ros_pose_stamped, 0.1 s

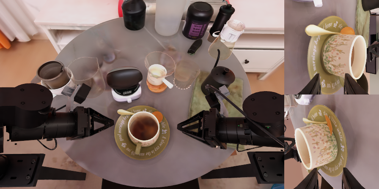R 89 -100 80, 24 76 -60, -11 -60 -80, 29. L 106 112 76, 23 -79 -57, -11 -60 79, 29. Camera -32 19 460, 51 -1 -86, -1 -100 1
right_pose: {position: {x: 0.0893, y: -0.0997, z: 0.0804}, orientation: {x: -0.889, y: 0.102, z: -0.083, w: 0.438}}
right_gripper: {position: 0.0292}
left_pose: {position: {x: 0.1058, y: 0.1122, z: 0.0764}, orientation: {x: 0.885, y: 0.004, z: 0.126, w: 0.448}}
left_gripper: {position: 0.0287}

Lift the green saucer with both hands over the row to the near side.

right_pose: {position: {x: 0.0897, y: -0.0995, z: 0.0824}, orientation: {x: -0.888, y: 0.104, z: -0.083, w: 0.440}}
right_gripper: {position: 0.0295}
left_pose: {position: {x: 0.1047, y: 0.1113, z: 0.0785}, orientation: {x: 0.885, y: 0.009, z: 0.118, w: 0.451}}
left_gripper: {position: 0.0292}
